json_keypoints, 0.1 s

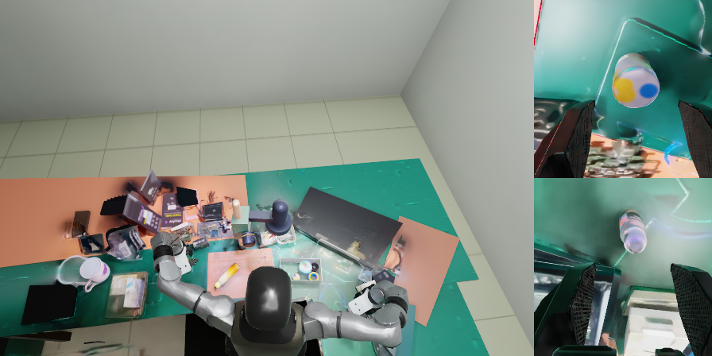R 88 -333 87, -11 17 -98, 87 50 -1, 44. L 215 346 63, -2 -1 -100, -51 86 0, 52. Camera -91 17 1199, 53 2 -85, 7 -100 2
{"right": {"points": [100.8, -353.5, 204.6, 59.8, -349.0, 87.4, 115.6, -316.9, 86.8]}, "left": {"points": [216.9, 347.9, 182.9, 196.6, 377.0, 62.8, 232.9, 315.4, 63.0]}}

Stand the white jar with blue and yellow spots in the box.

{"right": {"points": [100.7, -353.6, 204.7, 59.9, -348.9, 87.5, 115.0, -317.2, 86.9]}, "left": {"points": [218.6, 348.9, 175.6, 198.2, 379.1, 55.8, 234.8, 317.5, 55.4]}}
